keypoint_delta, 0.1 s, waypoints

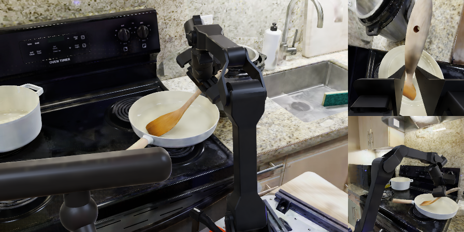R 87 532 1019, 8 85 52, 56 39 -73, 15. Camera 741, 0 53 85, 100 0 0

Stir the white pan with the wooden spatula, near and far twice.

R471479469540493503526478527
